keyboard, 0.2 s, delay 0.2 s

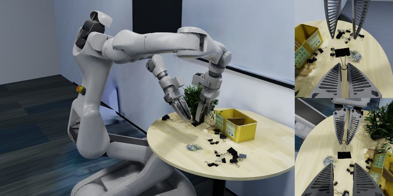R 267 661 1562, -13 95 27, 67 -12 73, 62. L 203 703 1631, 48 74 -47, -71 1 -71, 19. Base. Camera 819, 0 34 94, 100 0 0

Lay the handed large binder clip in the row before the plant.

R> d25 f17 s18 k2 q11 l2 z2 L> d1 f20 w43 i1 q5 j1 x13
